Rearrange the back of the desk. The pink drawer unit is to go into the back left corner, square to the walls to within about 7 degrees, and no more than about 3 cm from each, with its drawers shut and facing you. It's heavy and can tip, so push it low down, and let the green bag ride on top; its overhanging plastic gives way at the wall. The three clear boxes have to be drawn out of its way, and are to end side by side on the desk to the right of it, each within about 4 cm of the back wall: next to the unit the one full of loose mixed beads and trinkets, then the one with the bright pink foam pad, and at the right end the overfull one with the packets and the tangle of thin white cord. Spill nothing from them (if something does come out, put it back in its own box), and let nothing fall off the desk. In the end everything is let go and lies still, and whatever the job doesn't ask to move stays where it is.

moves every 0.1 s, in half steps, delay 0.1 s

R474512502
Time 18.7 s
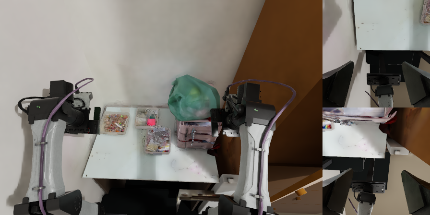C549 R562640343502587549600499497087 L425641347502587549600499497087

R449524504
R426532503
R421526502506506499500
R426518503510510500500
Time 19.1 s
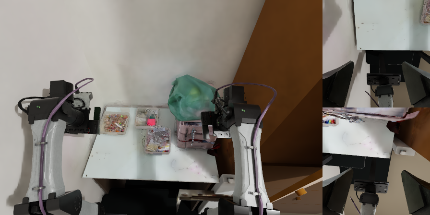C549 R551647344500589545600499503087 L425641347502587549600499497087

R454506503512512501500
R455508506512514501500
R447514507510514500500
R426522506509510501500
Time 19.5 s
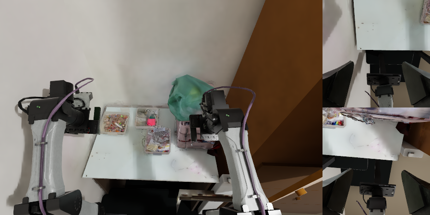C549 R541651344501589546600498502087 L425641347502587549600499497087

R449512504509510501500
R455510506509514501500
R448514508509514501500
R429524505506510502500
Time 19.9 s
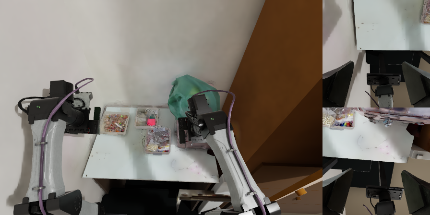C549 R531655345501588548600498502087 L425641347502587549600499497087

R448520506506510502500
R451524512504514501500
R446530516503514499500
R428538514503510499500
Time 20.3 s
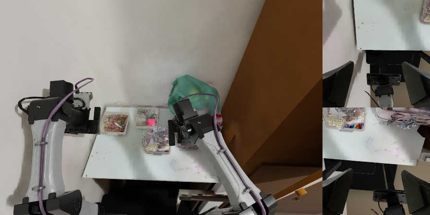C549 R521659345501587549600498502087 L425641347502587549600499497087

R449532511503510499500
R452530518503512499500 L501508513503500499493
R449530526504512501500 L500518524506500499493
R431538531503510499500 L503526536507500500495
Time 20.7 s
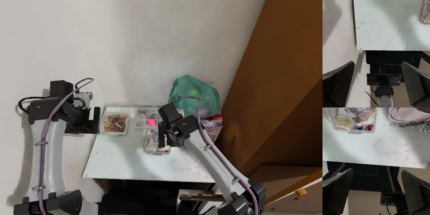C549 R511665346502588548600498501087 L425643348502587548600499497081

R447526525504508501500 L501516530507500500500
R450522534506508502491 L502516543514500500488
R448516545511508502491 L505524554517500500488
R437524554511508502495 L507538565518500498492
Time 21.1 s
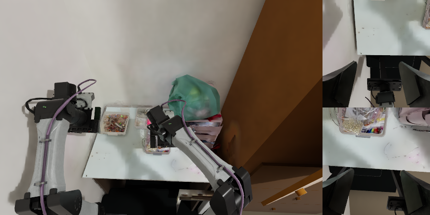C549 R503671350503588547600497500079 L424648353502587550600500497069

R449516543509506501500 L507518553518498498500
R454512551511508502484 L507512561523498499487
R454510561512508503484 L510516567523498499488
R443516573514506505490 L510530574523498499493
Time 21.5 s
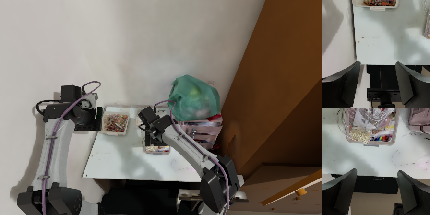C549 R496677356504588548600496499063 L425654361502584555600500496057

R457514553511504502500 L508520559518498498500
R462514556511504502485 L505520564518498498487
R462512566511504502485 L506526569520498499487
R454516582512506503491 L508538578520498499492
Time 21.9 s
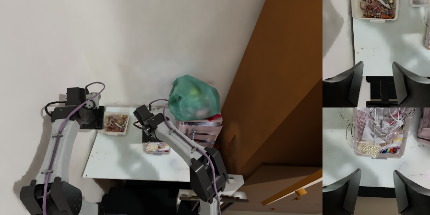C549 R489682364503587550600497499049 L425659368502579561600500496045

R469514564509504501500 L509528562516498498500
R475518562508504498485 L507522565518498498488
R475514565508504498485 L506520569521498497488
R472514577510504500491 L508528571521498497493
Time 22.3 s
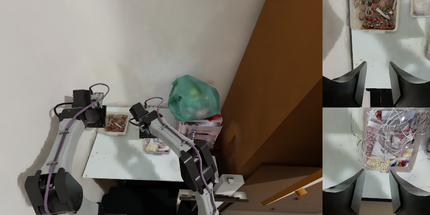C549 R483686373502586552600498499034 L426665376503576565600500496033

R481518567508504498500 L508526563517498497500
R491516557507504497488 L508518556516498498489
R494510549507504497488 L507508551516498498489
R492504548507502497492 L507508543514498497494
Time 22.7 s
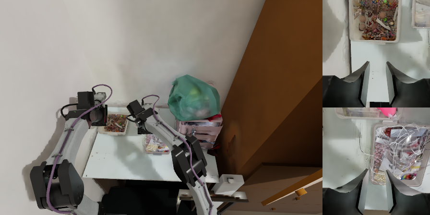C549 R479690381502585553600499498023 L426670384503572569600500496023

R494506542507502497500 L507512536511498498500
R498506535505502496500 L506510531509498497500
R503508531503502495500 L508508527508498498500
R503506531503502495500 L509508526508498498500
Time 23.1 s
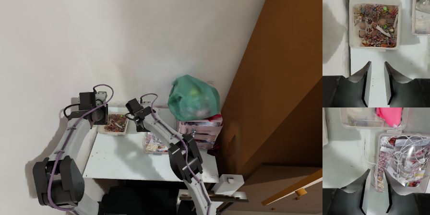C549 R476692385501584554600500498023 L426672387503570571600500496023

R504506529503502495500 L508508524507498497500
R504508527503502495500 L506510523507498497500
R507506522502502494500 L505508521507498497500
R509504516502502494500 L504504515
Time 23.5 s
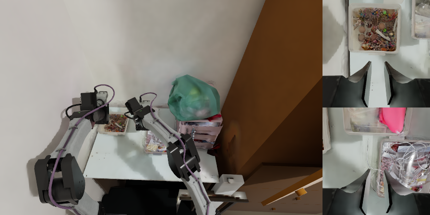C549 R475693387501584555600500498023 L426673389503569573600500496023

R511502512502502494500 L505502513
R513502509502502494500 L505500511
R513502509502502494500 L506502509
R513502509502502494500 L504502508
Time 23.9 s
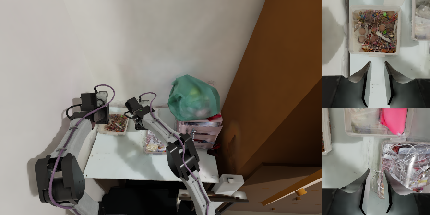C549 R475693388501583555600500498023 L426673390503568573600500496023

R512502508 L504502508
R507502507 L504502505
R505502503 L503500502
hold
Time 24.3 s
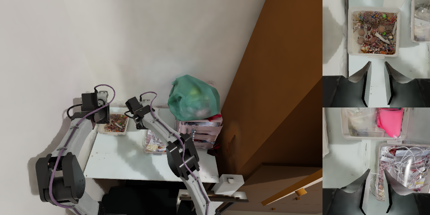C549 R476693389503583556600498497023 L427673391503567574600499497023

R502502497
R502502497
R502502497
hold
hold
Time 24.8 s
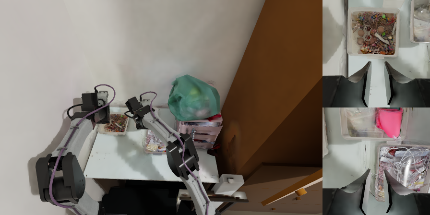C549 R477693389503583556600498497023 L427673391503567574600499497023

hold
R501524503498504499500
R500544507500508500500
R500552507500510500500
R500556507501508503500
R497550508502508504500
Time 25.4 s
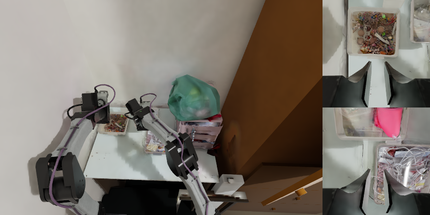C549 R477698389506584554600495496023 L427673391503567574600499497023

R496544509504508505500
R492538512504508505500
R493532510504506505500
R494530508504506505500
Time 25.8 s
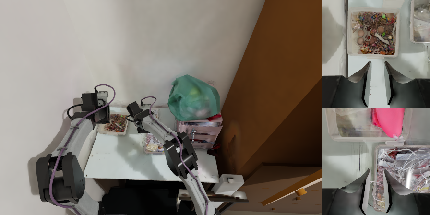C549 R478703389507584554600495495023 L427673391503567574600499497023

R497530505504506505500
R497532505504506505500
R495530504504506505500
R494524506503506507500
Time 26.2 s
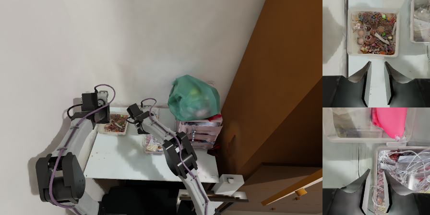C549 R478706389507584554600495495023 L427673391503567574600499497023

R494518506503506507500
R494516506504506505500
R495516504502506504500
R496516502502506504500
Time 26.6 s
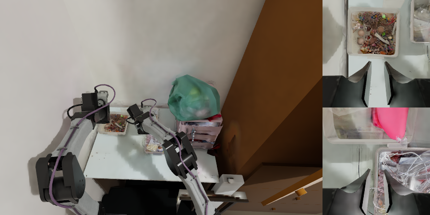C549 R477706390506583555600496495023 L427673391503567574600499497023

R496516502502504504500
R497514501
R497506501501502503477
R496500502501502503477
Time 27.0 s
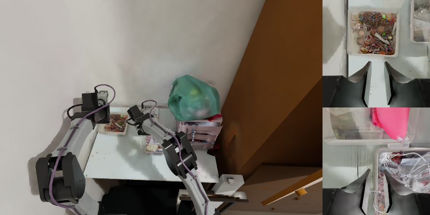C549 R477708390507583555600497493010 L427673391503567574600499497023

R496496502501502503490
R497496501
hold
hold
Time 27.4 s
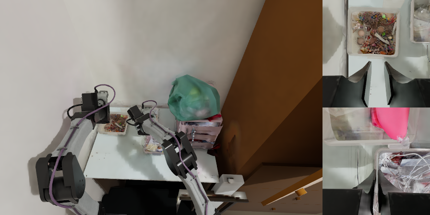C549 R477708390507583555600497492003 L427673391503567574600499497023

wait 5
R499488487
R496476473
R498476446
R503474417500498500498
R500474393
R496474388501494498498
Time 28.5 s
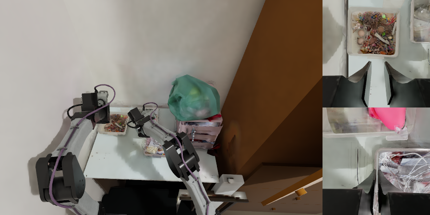C549 R478708382507584554600498492003 L427673391503567574600499497023

R495476393
R502476400
R508476402504498501498
R510476403
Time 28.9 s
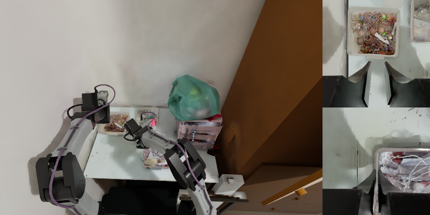C549 R477708366505584554600497494003 L427673391503567574600499497023

R530476409504498501498 L511508512
R546476418 L525514524
R561478428506498499498 L532520534
R574478448 L542526552
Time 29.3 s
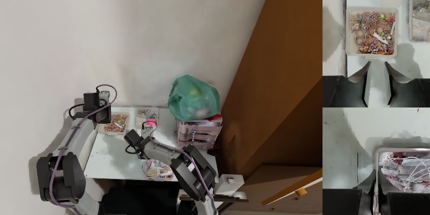C549 R483709352505584553600497495003 L431676391504569573600500495023

R580478467507498500498 L544524571504496498500
R588478480507498500498 L549514584508494498500
R596478490506496499498 L551508588511492498500
R595478495506492499498 L550508587511492498500
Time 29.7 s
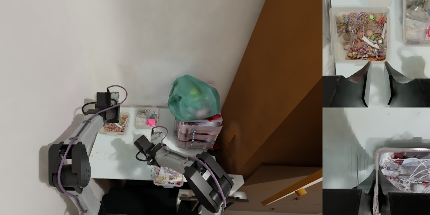C549 R499708348507584554600497491003 L440683400504571570600500493023

R588480495504490501498 L551510585512492496500
R577482494504488501498 L551514585511492498500
R562482494506488502498 L550516582509492497500
R549482495506486502498 L545514579509492497500
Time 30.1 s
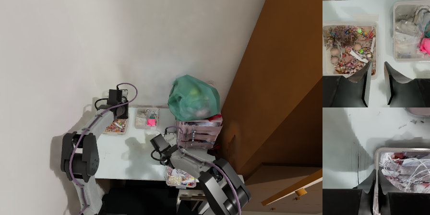C549 R511708347508584553599497490003 L448687409504571571600501494023

R537482496506486502498 L534508564509492497500
R521486497506488502498 L525506556509492497500
R511490498507490500498 L521502551509492497500
R511492498507494500498 L522502549508494496500
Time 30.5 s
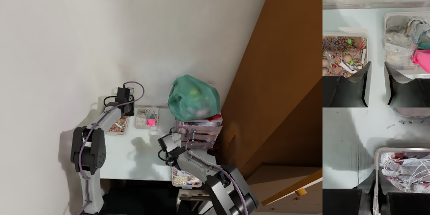C549 R514708347505584553600498494003 L453690415503570571600501495023

R511494498506496499498 L521504543508494496500
R511496498506496499498 L517504538507496497500
R511498498506498499498 L514504533505496496500
R512500496506498499498 L514504533505496496500
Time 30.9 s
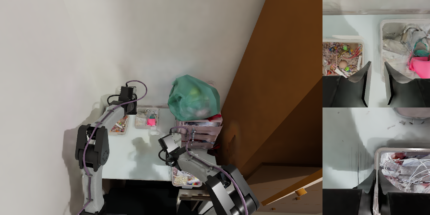C549 R514708347504584554600498495003 L456691419503569572600501495023

R512502496506498499498 L514504533505496496500
R512504496 L516508530504496498500
R512504496 L512508525504496498500
R512504496 L508506520
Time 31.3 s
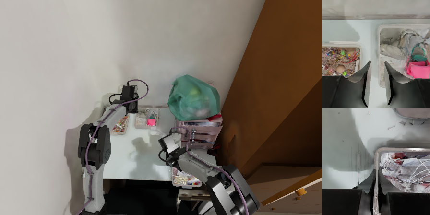C549 R514708347504584554600499495003 L458691421503569573600501495023

R512504496 L503504517502496497500
R512504496 L500502517502496497500
R512504496 L502502518502496497500
R513504495 L502504518
R513504495 L501506513
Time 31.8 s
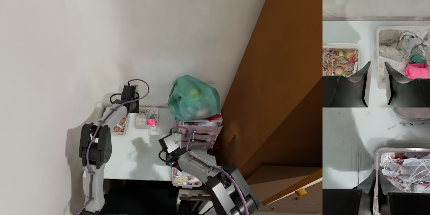C549 R514708347504584554600499495003 L458691423503568573600500496023

R513504495 L498504506
R513504495 L498500503
R513504495 L498496503
R513504495 L498496503
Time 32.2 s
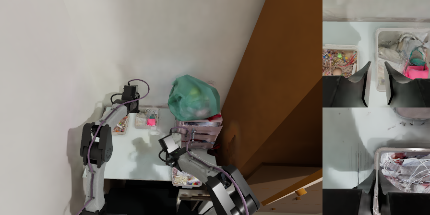C549 R514708347504584555600499495003 L458692423503568573600499497023

R513504495 L498496503
R513504495 L498498503
R513504495
R513504495
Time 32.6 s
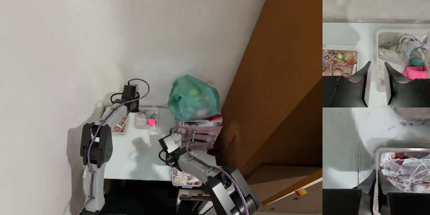C549 R514708347504584555600499495003 L458691423503568573600499497023

R513504495
R513504495504498498518 L498524499
R513504495504498498518 L498544499
R513502495502498497514 L498568496
R509494497 L497588493
R502470504 L497588493
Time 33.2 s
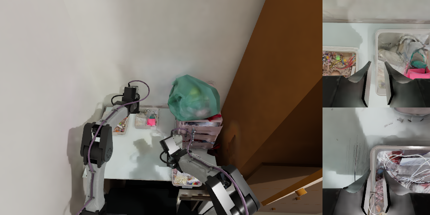C549 R516710346504584554600498495020 L458698423503568574600499497023

R501456503 L499574497
R502436501 L500552500
R501420498 L500538500
R503410481 L500526500
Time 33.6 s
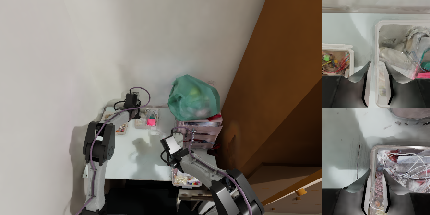C549 R515703347503582557600499496020 L458707423503568573600499497023

R509414458 L499522494
R511442452493500496500 L498518492
R538464465501498496500 L500518490
R559478484511498495500 L498518489
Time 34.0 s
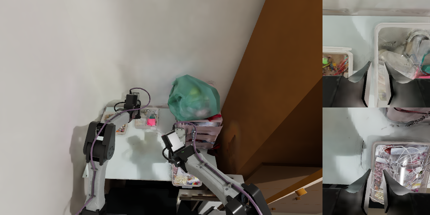C549 R517692344502581559600500496020 L459707424503567574600499497023

R571484492517498497500 L498518489
R577490504521494497500 L497516491
R570488518524490500500 L499508494
R565486525526486501500 L499504497
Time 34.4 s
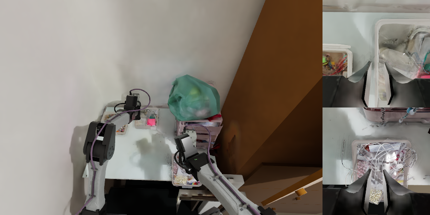C549 R532691343507574566600498492020 L458709423503567574600499497023

R560482529529484500500 L501504496499502502478
R557480534530480501500 L501504496499502502478
R554478534532480502500 L499504494497500501490
R553476536532478502500 L499506494
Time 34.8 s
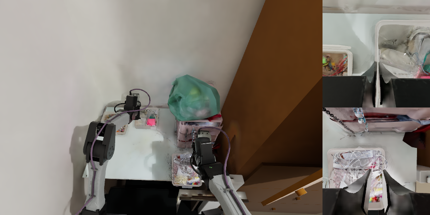C549 R549691345509565576599498490020 L458709424503567574600499497003

R547472537535476502500 L499506494
R539470536533474501500 L500506493
R521472533530474501500 L500506493
R509470533528474502500 L499506494
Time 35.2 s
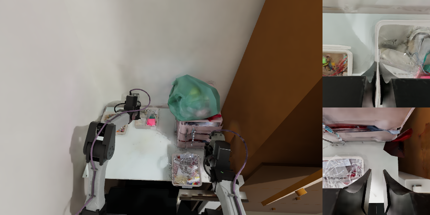C549 R560690348507556583600499492020 L458709424503567574600499497003

R506472531525476502500 L499506494
R506476526521480502500 L499506494
R503484524516482501500 L500504493
R498488521513484502500 L499504494
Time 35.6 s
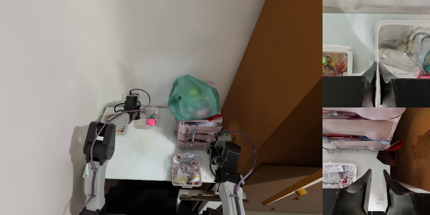C549 R564687350505549587600499495020 L458709424503567574600499497003

R498492518513484502500 L499504494
R499492516512486503500 L499504494
R499492516511486502500 L501504496
R499490516511486502500 L501504496
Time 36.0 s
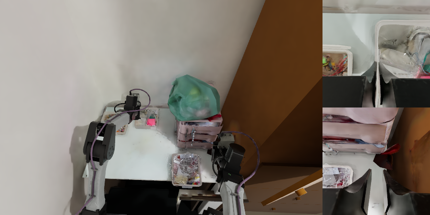C549 R566687351504546589600499496020 L458709424503567574600499497003

R493490514511486502500 L501504496
R488492514508488503500 L499504494
R483494510506488502500 L501504496
R483496510505490503500 L501504496
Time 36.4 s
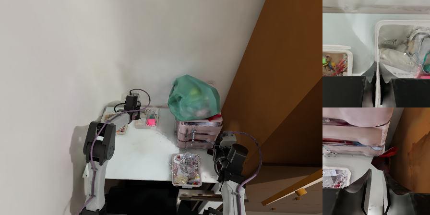C549 R568686351503544590600499497020 L458709424503567574600499497003

R483498510503490502500 L499502497
R484498509503490502500
R487498508503490502500
R489496505503494502500
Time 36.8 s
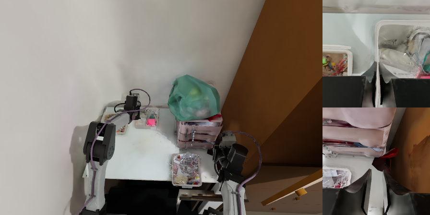C549 R567686352500543590600500500020 L458709424503567574600499497003

R493498503
hold
hold
hold
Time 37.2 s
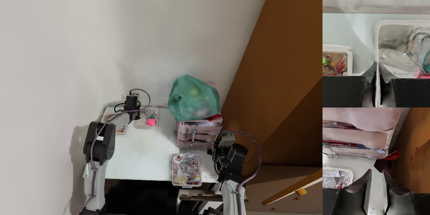C549 R566686353499542591600500502020 L458709424503567574600499497003

hold
L500488490
L501476481
L503478453
L503478427
L506478427
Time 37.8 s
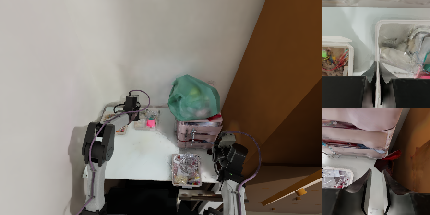C549 R566686353498542591600500502020 L457709417502569572600499498003

L513478431507502500498
L518478435510502500498
L517478432512502501498
L517476432513500499498
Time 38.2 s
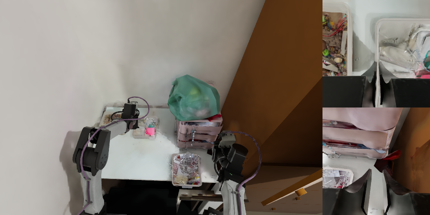C549 R566686353498542591600500502020 L458709402503571570600499497003

L516476434513500499498
L515476435513498499498
L515476435513498499498
L515476435514498500498
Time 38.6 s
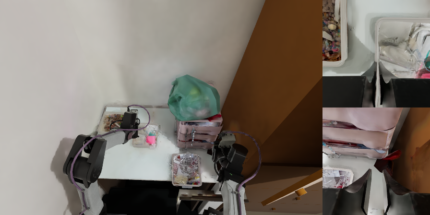C549 R566686353498542591600500502020 L459710387503572570600500496003

L515476435514498500498
L515476435514498500498
L515476435513498499498
L514476437513498499498
